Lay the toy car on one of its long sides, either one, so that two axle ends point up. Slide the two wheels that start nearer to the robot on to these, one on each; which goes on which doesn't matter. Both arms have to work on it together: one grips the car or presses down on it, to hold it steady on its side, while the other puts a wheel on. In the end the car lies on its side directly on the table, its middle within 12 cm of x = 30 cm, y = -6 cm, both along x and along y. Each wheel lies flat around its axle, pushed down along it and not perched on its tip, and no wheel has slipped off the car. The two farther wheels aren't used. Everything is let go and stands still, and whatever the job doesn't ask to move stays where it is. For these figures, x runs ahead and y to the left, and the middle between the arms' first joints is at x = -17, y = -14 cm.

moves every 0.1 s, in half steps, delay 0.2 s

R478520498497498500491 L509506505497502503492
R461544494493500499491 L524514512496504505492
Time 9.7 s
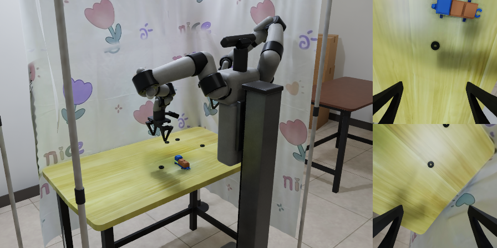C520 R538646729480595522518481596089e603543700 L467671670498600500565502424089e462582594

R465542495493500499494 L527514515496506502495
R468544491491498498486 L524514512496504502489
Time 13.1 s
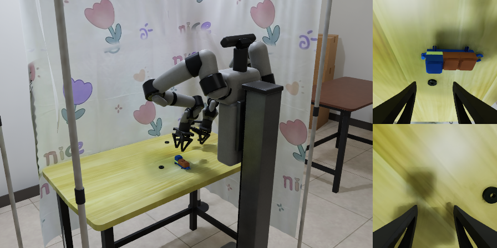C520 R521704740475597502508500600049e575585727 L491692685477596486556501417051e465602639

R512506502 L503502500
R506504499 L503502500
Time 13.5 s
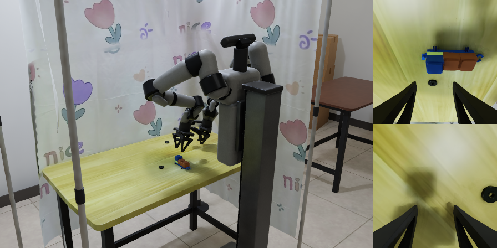C520 R522705740476597502509500600049e576585727 L491692685477596486556501417051e465602639

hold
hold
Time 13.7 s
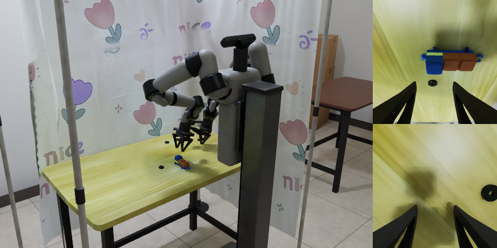C520 R523705740476597502509500600049e576585727 L491693685478596486555501417051e465602639

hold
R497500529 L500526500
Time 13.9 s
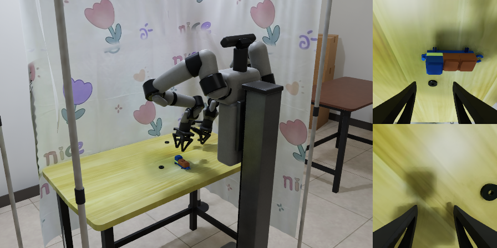C520 R523705740476597502509500600049e576585727 L491693685478596486555501417051e465602639

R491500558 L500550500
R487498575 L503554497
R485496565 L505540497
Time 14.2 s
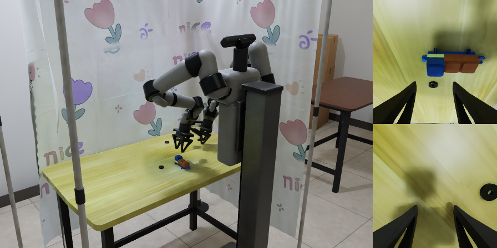C520 R523705743477597502509500600049e576586727 L491695686477596486556501417051e466604639

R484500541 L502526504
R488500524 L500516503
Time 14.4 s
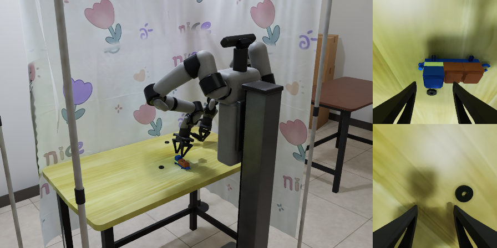C520 R523705752477597503510499600049e575586727 L491701685478596485556500417051e467608639

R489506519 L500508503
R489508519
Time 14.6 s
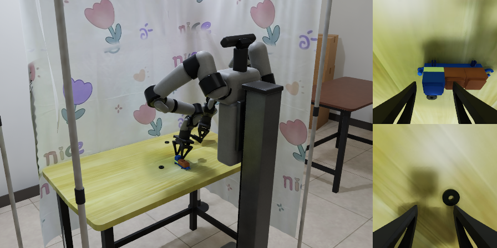C520 R522705756477597503509499600049e573587727 L491703685478596485556500417051e467609640

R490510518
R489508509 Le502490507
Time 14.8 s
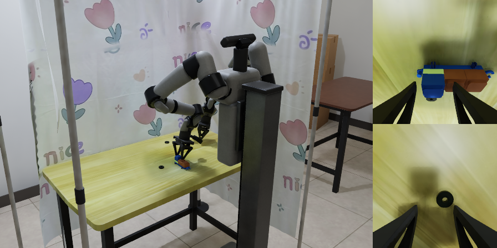C520 R521705759477597503509499600049e573588727 L491704685478596485556500417051e467610640

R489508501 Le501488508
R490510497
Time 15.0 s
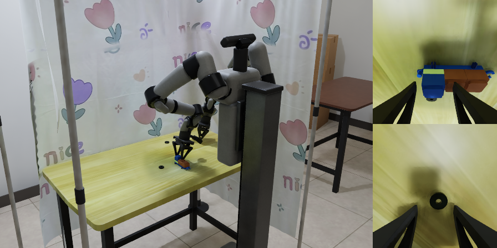C520 R522706761478597503509499600049e572589727 L491704685478596486556500417051e467609640

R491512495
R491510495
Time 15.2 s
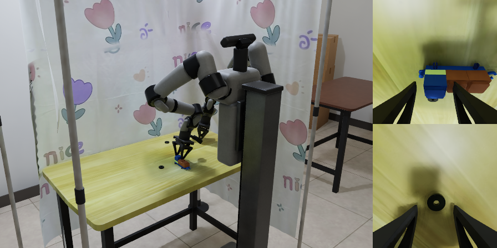C520 R521707761478597503509499600049e571590727 L491704686477596486555501417051e467609640

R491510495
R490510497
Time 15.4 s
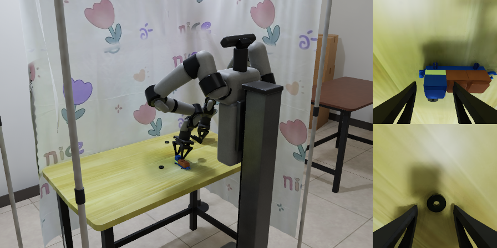C520 R522709761478598503510499600049e571591727 L491704686477596486555501417051e467609641

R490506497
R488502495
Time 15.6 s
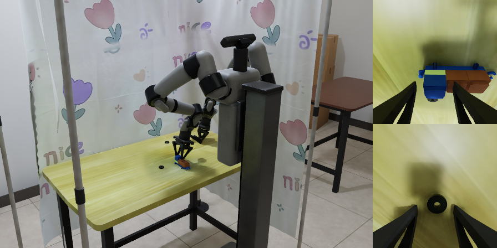C520 R522710761479598503510499600049e571592727 L491704685478596486555501417051e467609641

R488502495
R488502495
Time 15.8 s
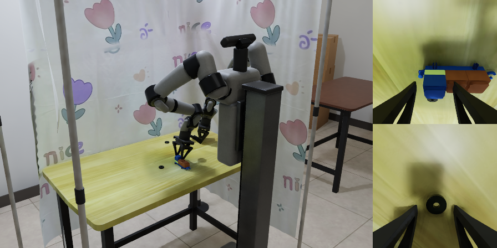C520 R522710761479598503510499600050e570592727 L491704685478596486555501417051e467609641

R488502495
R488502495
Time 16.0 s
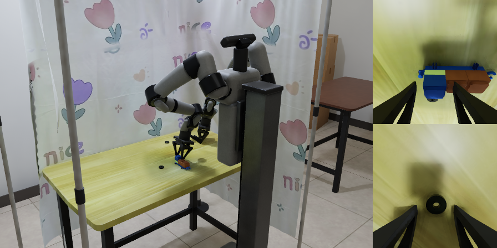C520 R522710761479598502510500600050e570592727 L491704685478596486555501417051e467609641

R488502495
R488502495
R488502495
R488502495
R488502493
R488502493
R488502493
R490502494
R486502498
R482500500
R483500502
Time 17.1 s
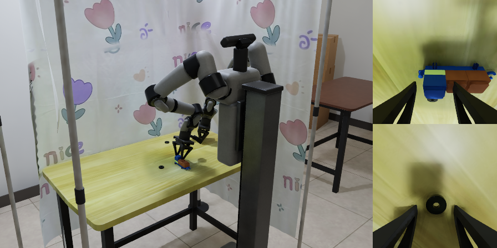C520 R522710761479598502510500600050e570592727 L491704685478596486555501417051e467609641

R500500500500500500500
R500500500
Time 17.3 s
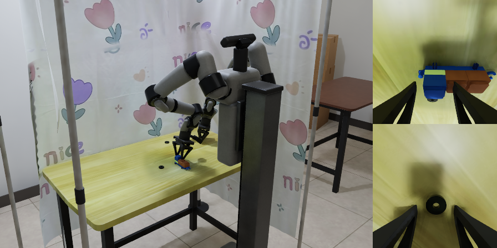C520 R522710761479598502509500600050e570592727 L491704685478596486555501417051e467609641

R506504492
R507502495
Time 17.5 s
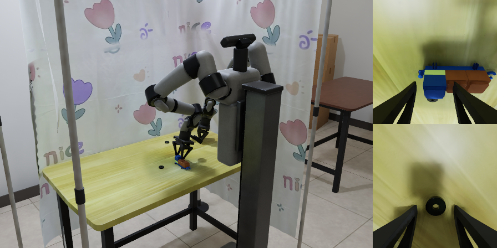C520 R521710761478598502509500600050e570592727 L491704685478596486555501417051e467609641

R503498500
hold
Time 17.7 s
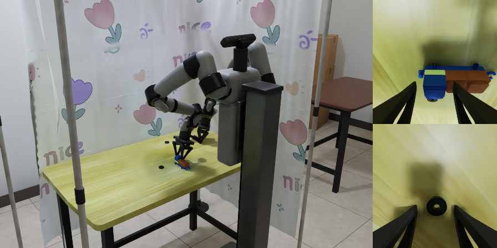C520 R522710761478598503509499600050e570592727 L491704685478596486555501417051e467609641

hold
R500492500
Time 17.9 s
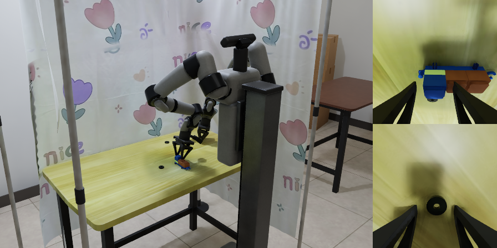C520 R522710761478598503509499600050e571592727 L491704685478596486555501417051e467609641

R499484502
R496488502
R489492507
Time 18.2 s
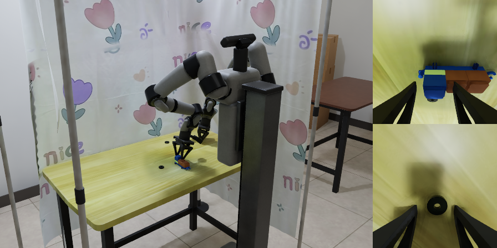C520 R522710761478598502509500600050e571592727 L491704685478596486555501417051e467609641

R489496507
R492502504
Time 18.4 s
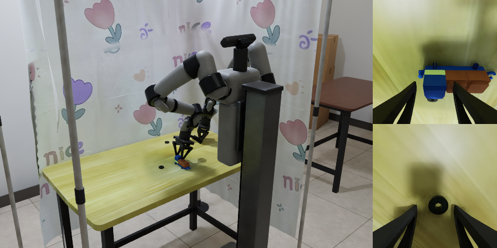C520 R521709761478598502509500600050e571592727 L491704685478596486555501417051e467609641

R494506501
R496506499
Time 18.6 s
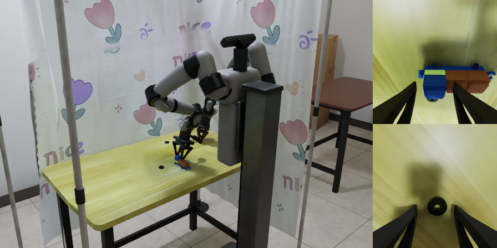C520 R521709761478598503509499600050e570592727 L491704685478596486555501417051e467609641

R497504495
R494500498
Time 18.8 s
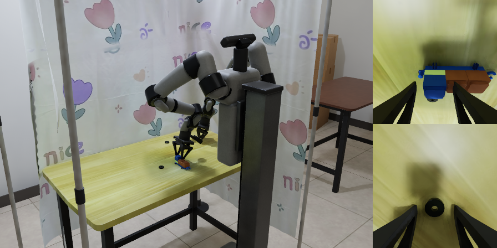C520 R521710762478598503509499600050e570592727 L491704685478596486555501417051e467609641

R496498499
R496498499
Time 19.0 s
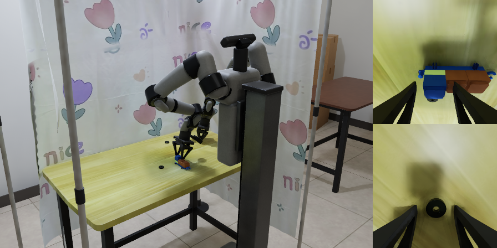C520 R521710761478598503509499600050e570593727 L491704685478596486555501417051e467609641

R496498499
R497498497
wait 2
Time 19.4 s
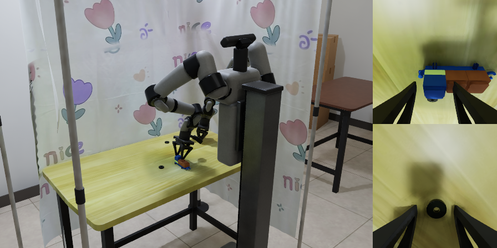C520 R520710761478598503509499600050e570593727 L491704685478596486555501417051e467609641

hold
R499500502500500500460 L500498500500500500460
R500500500500500500460 L500500500500500500460
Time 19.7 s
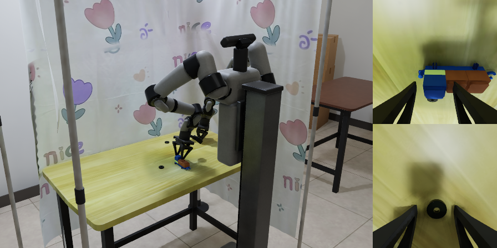C520 R520710761478598502509500600050e570593727 L491704685478596486555501417051e467609641

R500500500500500500463 L500500500502500501463
R500500500500500500477 L502500501500500500470
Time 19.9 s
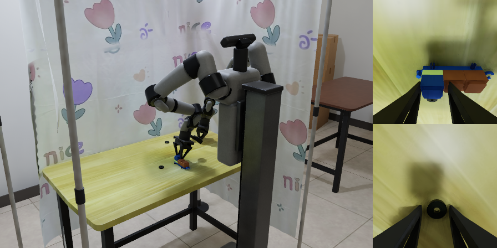C520 R520710761478598502509500600031e570593727 L491704685478596486555501417034e467608641

R502500501500500500477 L500498503500500500470
R500500500500500500477 L500498500500500500470
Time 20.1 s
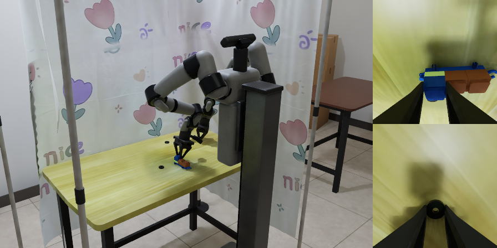C520 R520710761478598502509500600024e569593727 L491704685477596486555501417030e467608641

R500478500 L496474502508496491490
R498458499 L493450505514492480490
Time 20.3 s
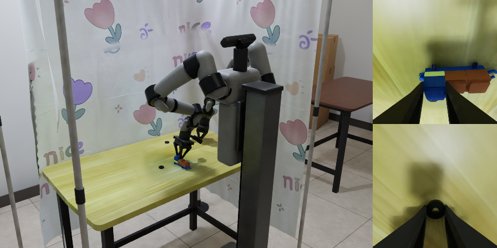C520 R520710761478598502509500600024e570593727 L491704685477596486555501417030e467608640

R494444498 L477454509522486477490
R490442499 L463474510525484476490
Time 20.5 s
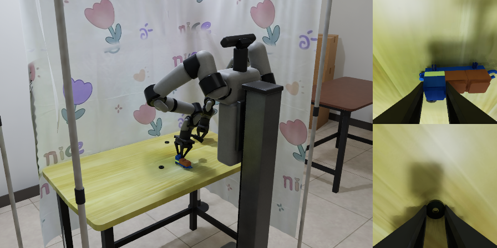C520 R520708761478598502509500600024e570591727 L493701686482598488555500417030e466607638

R487450484 L465492502522484474490
R479454475 L466496500523484472490
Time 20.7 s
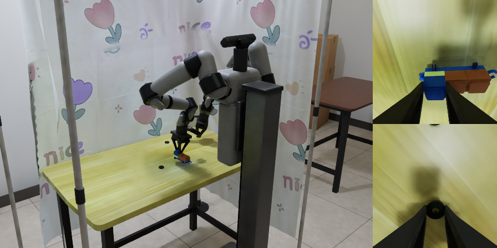C520 R518703760477597501509501600024e571587727 L490696688490599497559503419030e462604630

R470466464 L465492507525484474490
R462474461 L465492505525484474490
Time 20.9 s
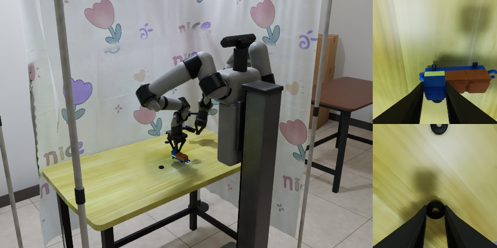C520 R516698757478597501509501600024e571584726 L486696689500600505564504423030e460603622

R457484451 L466494506525484474490
R445486444 L465494507525486474490
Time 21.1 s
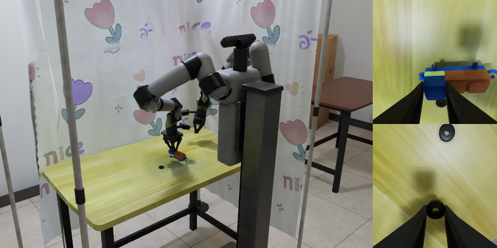C520 R515695754478598502510500600024e571581726 L483695690509599514568505427030e459603614

R447490445 L465496507523486472490
R451492446 L461500506523484472490
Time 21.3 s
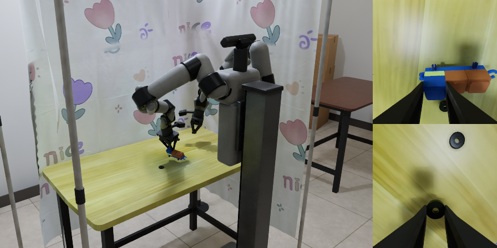C520 R510694749479598502510500600024e569581725 L480694692517595524572505430030e459602608

R451492446500498503490 L459502505523484475490
R451492443 L461502506526484478490
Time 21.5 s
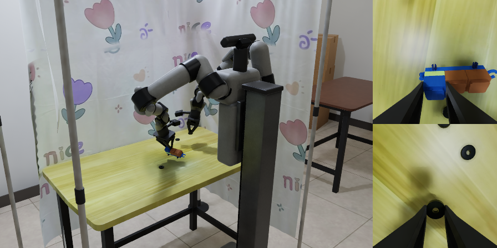C520 R505693744478598502510500600024e567581725 L477693694525591534575504434030e459602603

R452492445 L458502509529484480490
R451492443 L458504509529484480490
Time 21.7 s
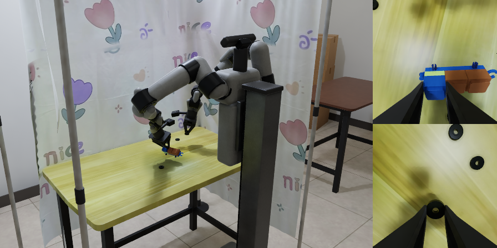C520 R500692739477597503509500600024e564582724 L473693695531585543578503438030e459603600

R452496439e456500481 L458508509529484480490
R453498437e454498477 L460508511531484482490
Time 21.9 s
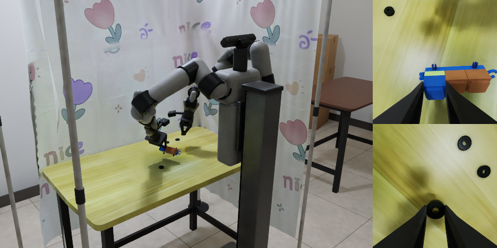C520 R495690734477597503509499600024e561582723 L469693696535577554582504442030e460604597

R452496442 L460508511531484482490
R449488455 L463508513531484482490
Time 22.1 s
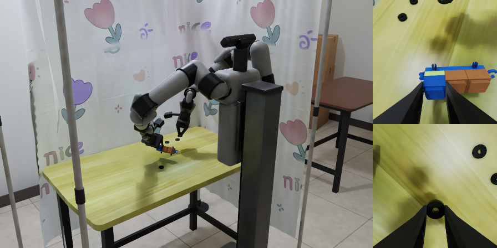C520 R491691726478597500509502600024e557583722 L465693698536568564585504447030e461607596

R449488452 L462508515531486482490
R451492446e451492465 L469506518532488480490
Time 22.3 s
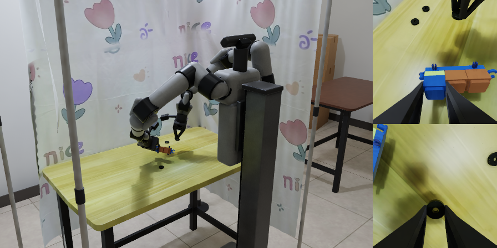C520 R487690720478597501508501600024e553583720 L460694698535559573588505453030e461611595

R454498443e448488459 L474514515531488482490
R454494449502498501490 L480522512528488482490
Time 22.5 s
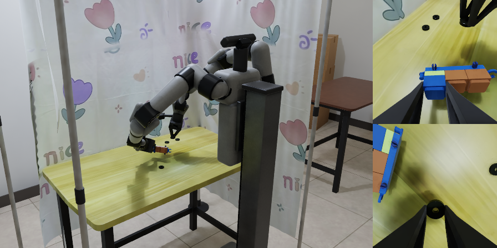C520 R482689716477597501509501600024e549583717 L455695699535548580591504458030e463616595

R465492473 L495516509519494487490
R472496477 L504520508512496492490
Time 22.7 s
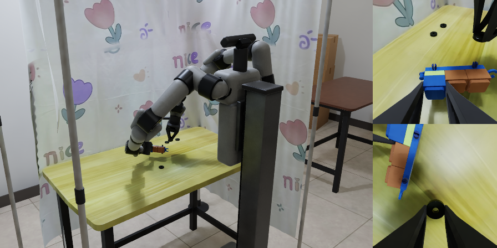C520 R478689710479598500508501600024e545583714 L452696700533538586593504463030e465623596

R475500479e472492471 L502520507511496496490
R474500475e472490468 L498520506510496498490
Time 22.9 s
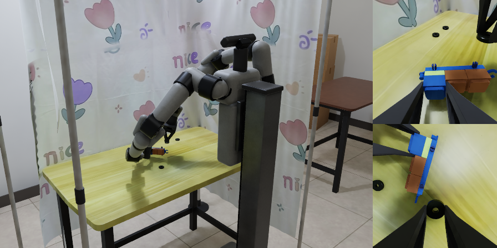C520 R475688707477597500508501600024e542583712 L452699700533532589594501465030e467628598

R479506475 L504520501505500497490
R483512489 L503516503
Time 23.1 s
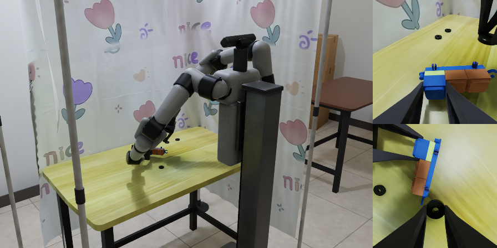C520 R473689705478598501509501600024e540583710 L451701701531528591594501467030e468631599

R488514495 L502512504
R495518493 L503510500
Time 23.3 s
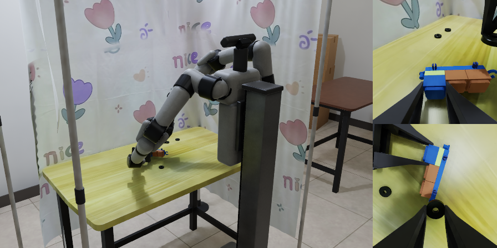C520 R471689702478597501508501600024e538583707 L451703701532526591594501467030e469633600

R497516495 L504508498
R499516502e492502491 L504508495
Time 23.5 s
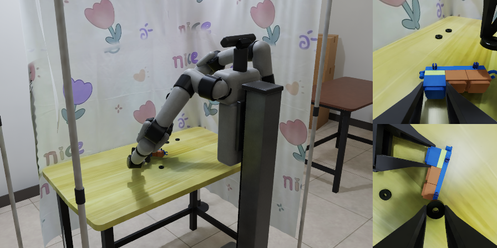C520 R470690702477597500508502600024e537584707 L451703702531525591594502467030e470634601

R501514506e494500492 L504506495
R499510502 L504506495
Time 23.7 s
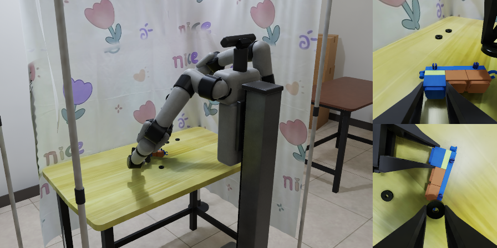C520 R470691701477597500508502600024e536585706 L451703702531525591594502467030e470634601

R493508499 L503506497
R494508501 L504506495
